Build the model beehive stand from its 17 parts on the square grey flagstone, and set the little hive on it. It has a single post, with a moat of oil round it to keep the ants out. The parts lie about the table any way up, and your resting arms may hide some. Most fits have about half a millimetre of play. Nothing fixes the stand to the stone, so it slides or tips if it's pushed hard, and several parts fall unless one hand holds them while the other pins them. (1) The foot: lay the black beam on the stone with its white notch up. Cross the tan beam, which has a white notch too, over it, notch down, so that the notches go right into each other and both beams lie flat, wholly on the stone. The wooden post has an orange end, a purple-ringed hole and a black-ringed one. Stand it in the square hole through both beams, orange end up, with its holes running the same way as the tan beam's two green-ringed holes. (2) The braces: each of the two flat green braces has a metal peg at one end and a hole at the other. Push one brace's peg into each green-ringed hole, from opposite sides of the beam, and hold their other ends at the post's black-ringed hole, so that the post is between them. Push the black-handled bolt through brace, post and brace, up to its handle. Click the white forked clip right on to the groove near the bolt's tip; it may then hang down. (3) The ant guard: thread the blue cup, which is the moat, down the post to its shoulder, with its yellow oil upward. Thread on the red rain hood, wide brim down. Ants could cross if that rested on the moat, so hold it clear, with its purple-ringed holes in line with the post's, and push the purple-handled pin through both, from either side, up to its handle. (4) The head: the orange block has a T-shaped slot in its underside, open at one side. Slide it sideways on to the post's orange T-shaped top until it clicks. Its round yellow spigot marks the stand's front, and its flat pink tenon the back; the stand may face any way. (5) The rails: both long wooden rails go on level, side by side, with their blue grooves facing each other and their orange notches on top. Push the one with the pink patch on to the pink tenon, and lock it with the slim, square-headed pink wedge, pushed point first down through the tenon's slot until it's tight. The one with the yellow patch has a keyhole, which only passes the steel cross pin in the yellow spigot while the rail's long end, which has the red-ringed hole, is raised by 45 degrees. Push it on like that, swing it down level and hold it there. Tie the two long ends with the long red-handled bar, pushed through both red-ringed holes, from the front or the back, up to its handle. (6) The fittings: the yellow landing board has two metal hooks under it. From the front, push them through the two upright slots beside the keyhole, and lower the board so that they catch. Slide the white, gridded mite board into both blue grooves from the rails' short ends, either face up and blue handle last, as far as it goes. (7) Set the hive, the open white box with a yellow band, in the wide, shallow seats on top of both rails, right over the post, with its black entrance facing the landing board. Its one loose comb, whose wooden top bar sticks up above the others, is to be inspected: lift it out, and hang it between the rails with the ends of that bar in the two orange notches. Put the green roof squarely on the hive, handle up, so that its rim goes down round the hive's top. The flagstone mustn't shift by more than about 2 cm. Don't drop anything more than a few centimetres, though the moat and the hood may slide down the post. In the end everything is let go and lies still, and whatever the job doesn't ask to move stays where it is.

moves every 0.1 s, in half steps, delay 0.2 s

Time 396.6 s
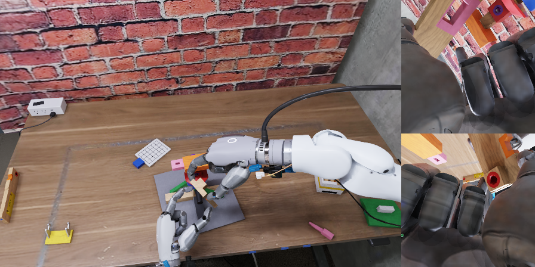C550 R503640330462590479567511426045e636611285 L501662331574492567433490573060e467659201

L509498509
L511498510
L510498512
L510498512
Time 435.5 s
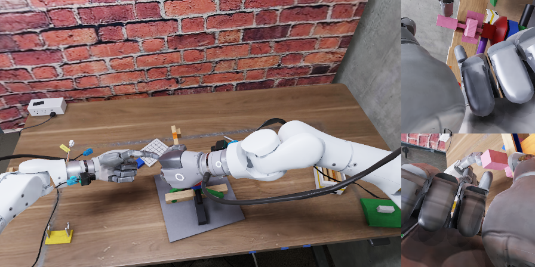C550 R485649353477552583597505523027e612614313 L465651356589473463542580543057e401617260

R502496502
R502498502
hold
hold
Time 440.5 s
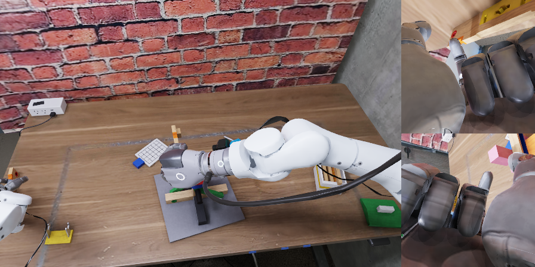C550 R486646352477551583597505523027e613613313 L353693359510587548402517490027e397616243

L481522454499490508500
L489520458499492506500
L489514458501492508500
L491518454499494508500e513528468
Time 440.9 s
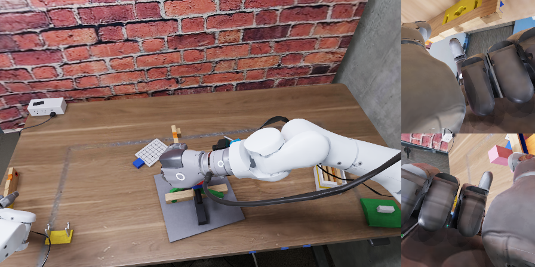C550 R486646352477551583597505523027e613613313 L348696349498588548402508482027e399621237

L492516462499496506500e515534468
L493514468502494502500
L494512475
L495506481499498504500
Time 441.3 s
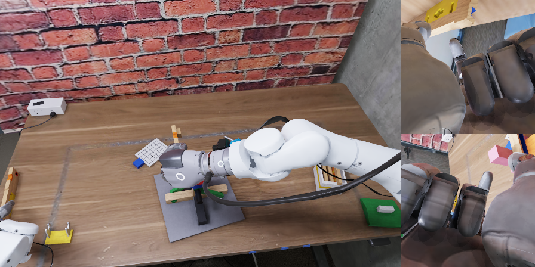C550 R486646352477551583597505523027e613613313 L346699342492587548402503478027e400625232

L497504483e515526482
L496504485e519532481
L497510481502496500500
L495508483
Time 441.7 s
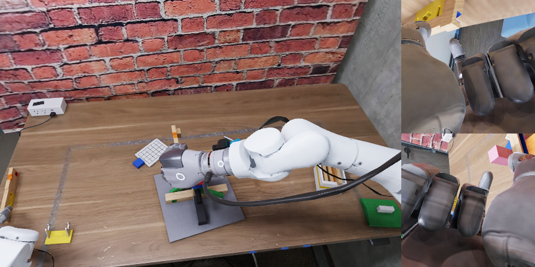C550 R486646352477551583597505523027e613613313 L346700339489587548403500477028e402627229

L496504487
L495500493e511518492
L496498497e511518496
hold
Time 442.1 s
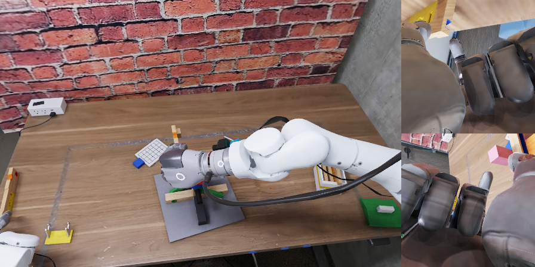C550 R486646352477551583597505523027e613613313 L345702336488587548403500476028e404630227

hold
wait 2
L499512508498498500500
L497522516
L497524518
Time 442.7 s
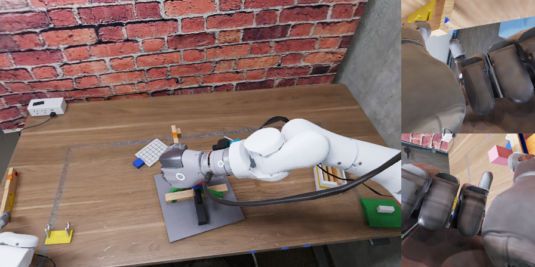C550 R486646352477551583597505523027e613613313 L345702336488587548403500476028e405632227

L496514512e522534512
L496512510e527536508
L497514506
L495514505
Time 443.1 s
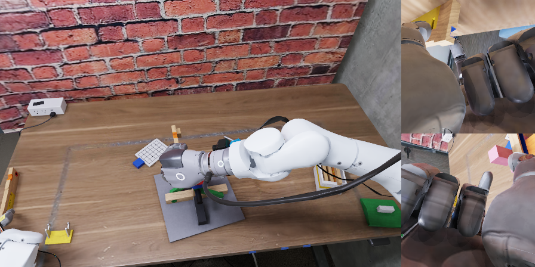C550 R486646352477551583597505523027e613613313 L345705339488587548403499476028e408636230

L495508505
L497510506500498500492e517520509
L497512508500498500492e521524509
L499514506
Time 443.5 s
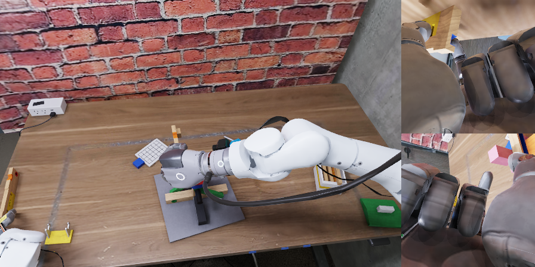C550 R486646352477551583597505523027e613613313 L344707340488587548403500475027e410639231

L495506503500500500480
L496500501500500500480
L498500500500500500492
L498498500500500502492
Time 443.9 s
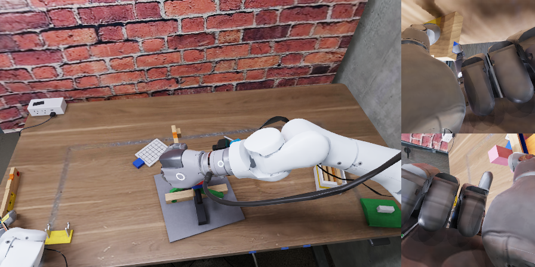C550 R486646352477551583597505523027e613613313 L344709341488587548403500474011e412642232

L498498500500500502492
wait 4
L510462489
L522424479498504500492
L537424472496508501492
L546446465495508503492e503496442
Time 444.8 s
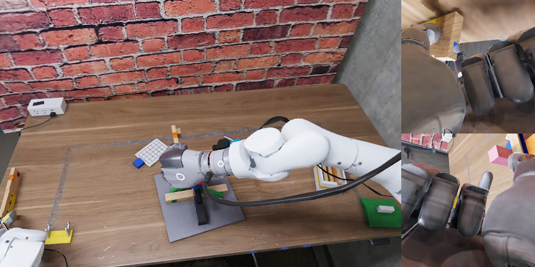C550 R486646352477551583597505523027e613613313 L346706339488588547403500475010e412642230

L559472459494510501492e515506444
L565480460494510497492
L567482464494510499492
L566482468494510499492
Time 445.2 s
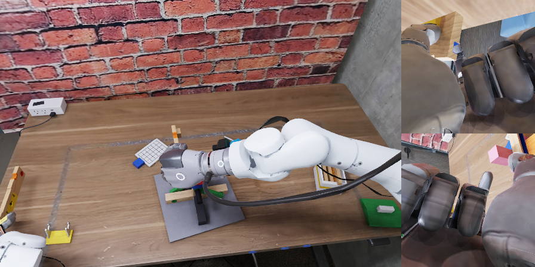C550 R486646352477551583597505523027e613613313 L355696333489589544402498481010e411639220

L570488471496510499492
L571490473498508502492e524514463
L573494473496508499492e530520466
L578500478498508498492
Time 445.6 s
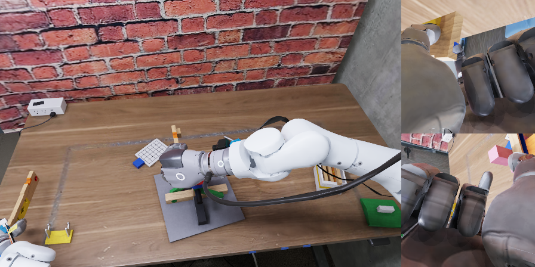C550 R486646352477551583597505523027e613613313 L368692327491591542401497487010e413639212

L578502482500506498492
L580506483500506498492
L579508485
L579508486502502498492e555538485
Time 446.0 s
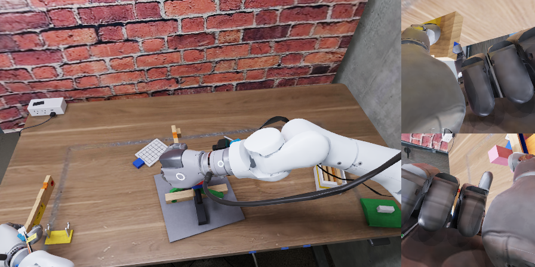C550 R486646352477551583597505523027e613613313 L382692323493591541400496491010e419643207

L581510489e565544484
L589518490503500494492
L588516494505498497492
L582514495506498499492
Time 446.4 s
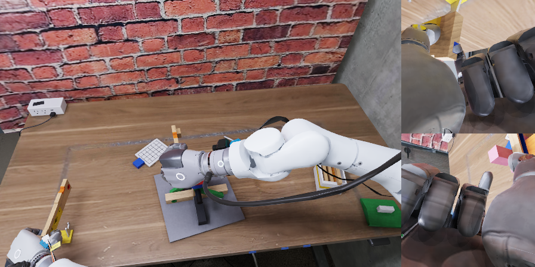C550 R486646352477551583597505523027e613613313 L396693320493590542400496492010e429649204

L584516497505496497492
L584516497505494497492e587534498
L583514499505494497492e599532500
L589526498501494492492
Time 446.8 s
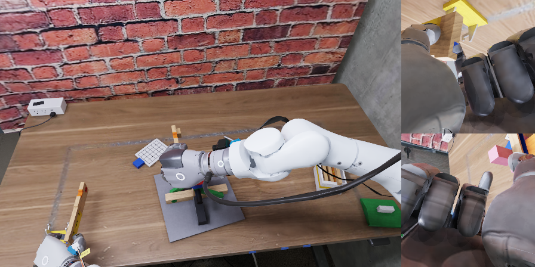C550 R486646352477551583597505523027e613613313 L410695318491588546401495489010e441655203

L584526497501492494492
L571518499503492496492
L555514501
L538520502500498498492e559500499
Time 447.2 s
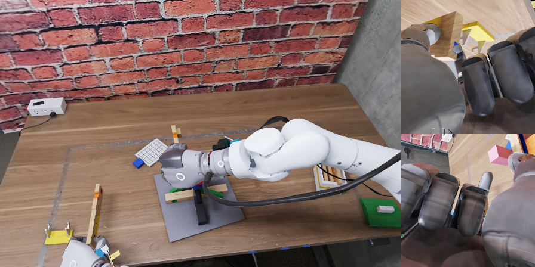C550 R486646352477551583597505523027e613613313 L425697318489588547402497483010e458660204

L526524500500496500492e559498497
L531534497
L521526497
L512516500502498500492
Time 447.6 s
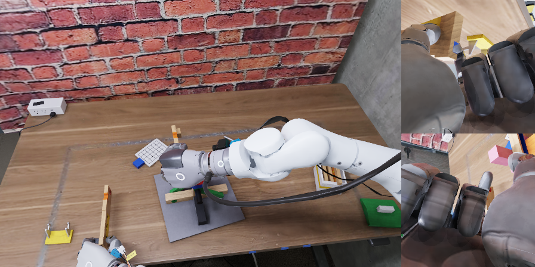C550 R486646352477551583597505523027e613613313 L432701318489587548402498480010e469660204

L512514500e537494496
Re502500498 L509510497e525496498
L513514496
L508512499
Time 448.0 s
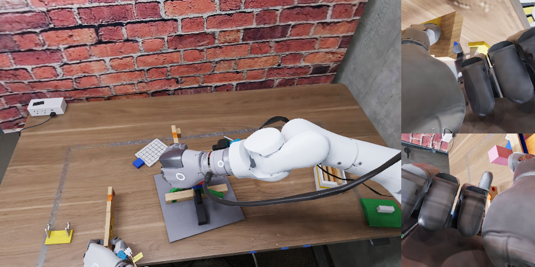C550 R486646352477551583597505523027e613613313 L434703318488587548402498480010e473660204

Re502500498 L508510501e501502504
L508510499500498498492
L506506501
L504504501
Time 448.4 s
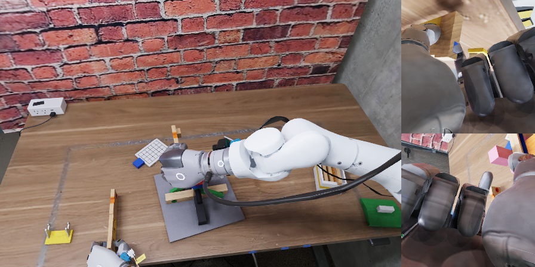C550 R486646352477551583597505523027e613613313 L436705318488587548402498479010e475660204

hold
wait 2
L502506502
Re502500498 L500506502e495502503
L500510500
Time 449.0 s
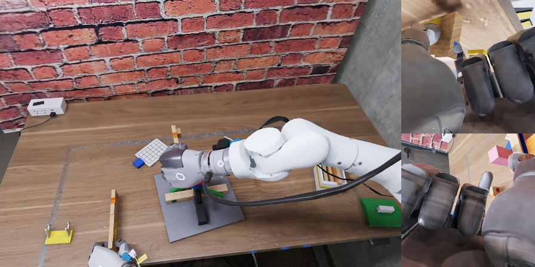C550 R486646352477551583597505523027e613613313 L436706318488587548402499479010e475660204

L496506501
L498508500
L498506500
L498508500
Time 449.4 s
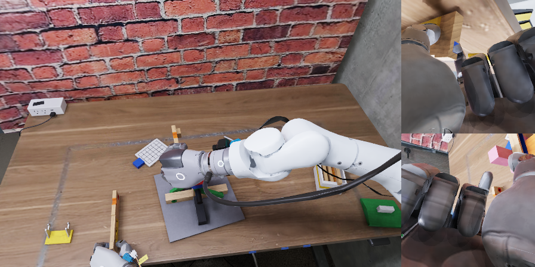C550 R486646352477551583597505523027e613613313 L437708318488587548402499479010e475660204

L498508500
L498506500
hold
hold
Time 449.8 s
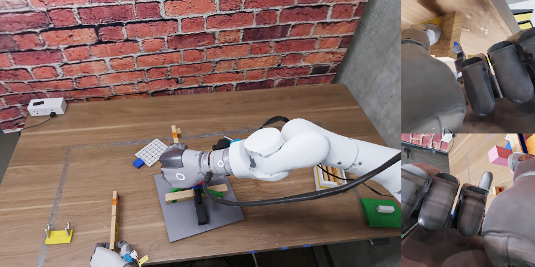C550 R486646352477551583597505523027e613613313 L437709318488587548402499479010e475660204

hold
L498502500500498502518
L498502500500500502518
L500502500500500500513
hold
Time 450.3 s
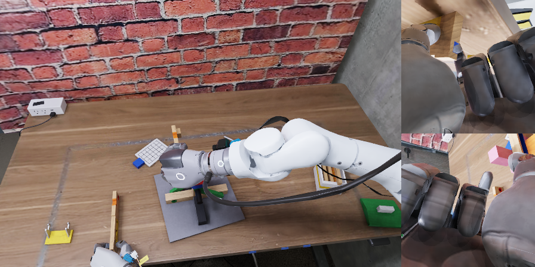C550 R486646352477551583597505523027e613613313 L436709318487587548402498478016e475660204

hold
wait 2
L501480496
L503460494
Re502500498 L502466498e490500496
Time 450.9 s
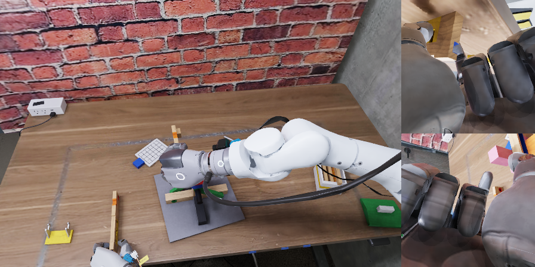C550 R486646352477551583597505523027e613613313 L436709318487587548402498478024e475660204

L504468499
L503458494
L502464498
L504486503
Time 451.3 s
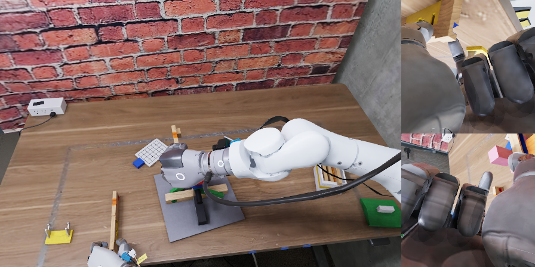C550 R486646352477551583597505523027e613613313 L436702317487587548403498478024e474660204

hold
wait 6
R533470495 L483474532510508512500
R569440489 L465448565519514523500
R575446512 L462440571520516526500
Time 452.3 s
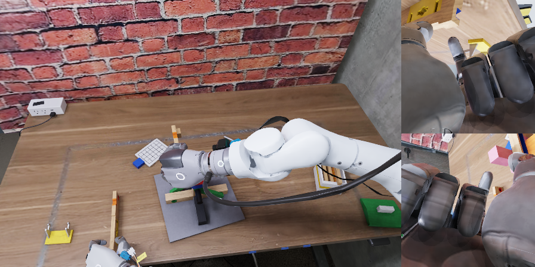C550 R487645351477552583597505524027e614612312 L436699318487586549402497479024e473660204

R566474529 L470446560517514521500e475506514
R560498532 L476456549513512518500e492502509
R536502518 L482460546513510518500
R513502508 L482456548515510521500
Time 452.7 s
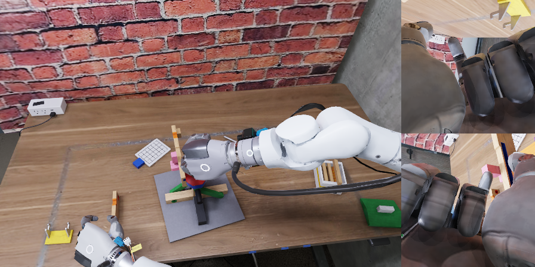C550 R500638353477551583597505524027e625604306 L430687330480576561402484488024e464661207

L480452545515510519500
L485450544513512518500e492502509
R502502502 L487444544515512521500e499502508
L490458537514510516500
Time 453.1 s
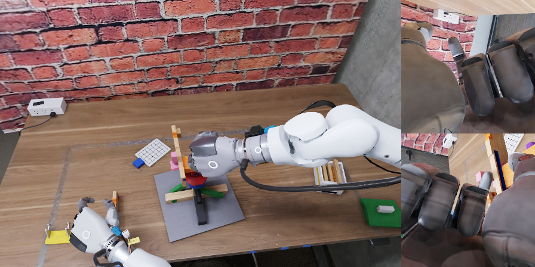C550 R503638354477551583597505524027e627603304 L428678339476567570404472494024e460662209

L492456537513512518500
L493444541515514523500
L494448538513512520500e494502513
L496446536513512520500e500502512
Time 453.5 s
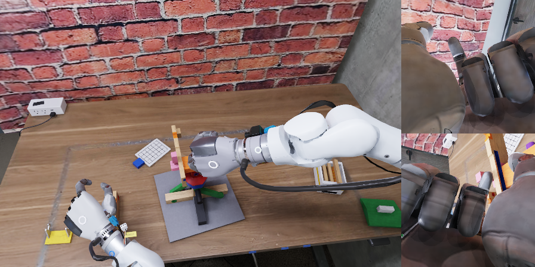C550 R503638355477551583597505524027e627603304 L427668348475556579408461499024e457662211

L500450535513512518500
L499454530511510518500
L503448531513512520500
L511442534515516523500
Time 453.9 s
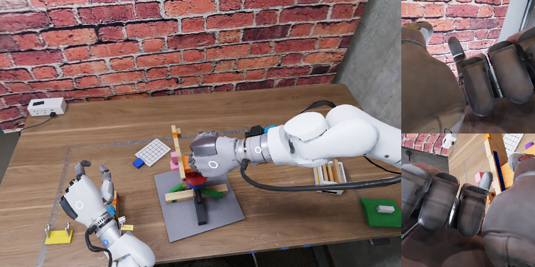C550 R503638355477551583597505524027e627603304 L428657355476545586414448503024e454662214

L508452526511512520500e490500515
L510450524511512520500e492500513
L514450527511514522500
L509458522509512520500
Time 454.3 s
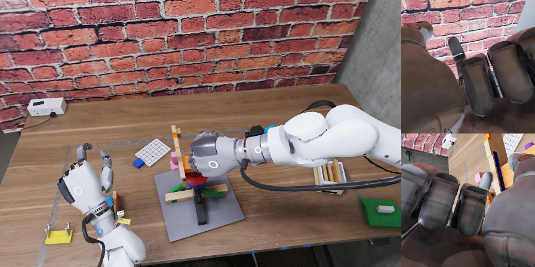C550 R503638355477551583597505523027e627603304 L430646361479534592423436506024e448662218

L515456521511514520500
L526448525512518524500e474494520
L518460517509512520500e492500515
L516466515507512519500
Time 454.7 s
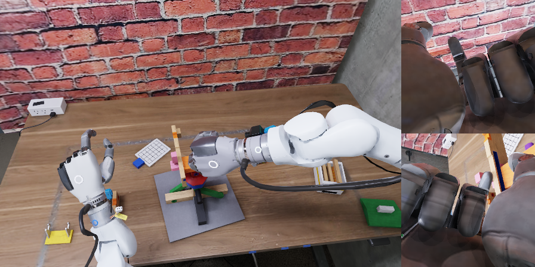C550 R503638355477551583597505523027e627603304 L435637365484525596434425509024e443661221

L526462516508516524500
L536452518511522530500
L538452516511522532500
L541462513509522534500e464484525
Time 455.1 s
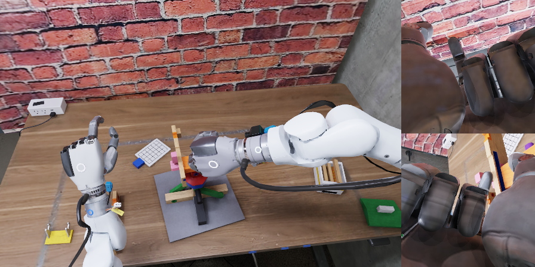C550 R503638355477551583597505523027e627603304 L441629368492517598448415511024e438659224

L541466509509522532500e470484525
L536478506507520532500
L536482504505520533500
L538490502503520533500
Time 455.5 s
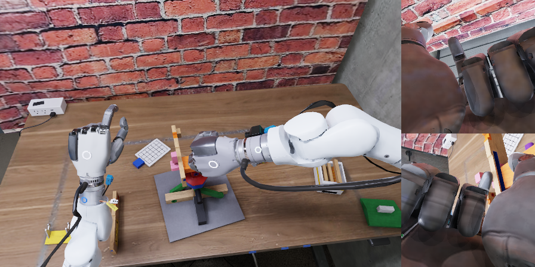C550 R503638355477551583597505523027e627603304 L450622370505511599470405512024e429655229

L538496500503520533500
L537506496501520533500
L537514494500522535500e470474520
L532524491499522534500e473476518
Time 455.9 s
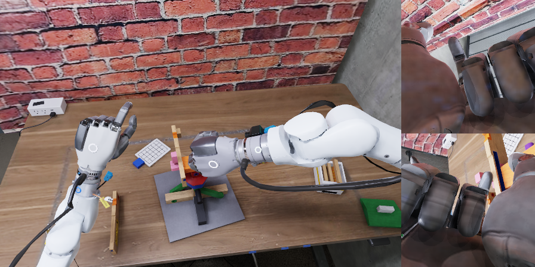C550 R503638355477551583597505523027e627603304 L458621370517511598494401512024e420649234

L522526491497518534500
L516532488495516534500
L516538486495518534500
L513550484492518535500
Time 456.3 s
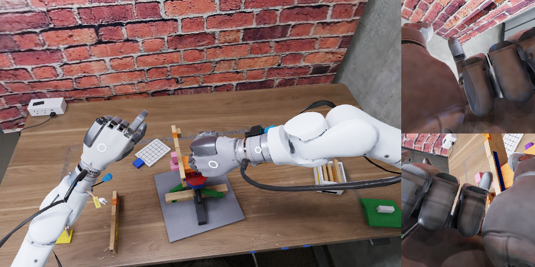C550 R503638355477551583597505523027e627603304 L465626368527519594520403513024e414643237

L509554483490518535500
L502560478488516535500
L498564477487516532500
L490566474487514532500e480470509
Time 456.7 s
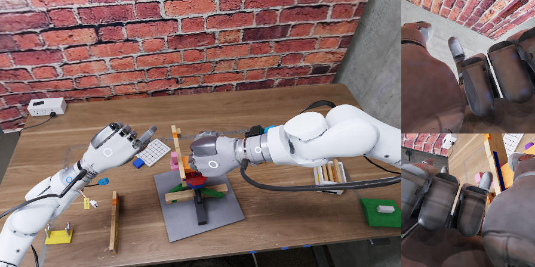C550 R503638355477551583597505523027e627603304 L468636364533531589545412515024e407635240

L486566473487514532500
L488542484491508519500
L484542483491506519500
L482558475488510524500
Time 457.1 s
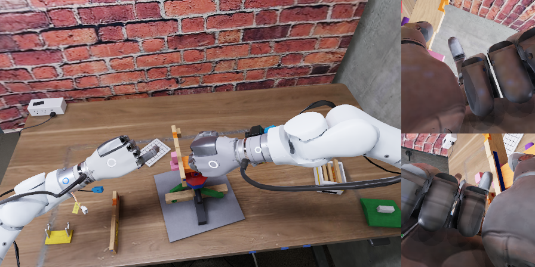C550 R503638355477551583597505523027e627603304 L466649360533546583564425517024e403629241

L481550477489508520500
L479546478489508518500
L476556472486508522500
L476554474487506520500
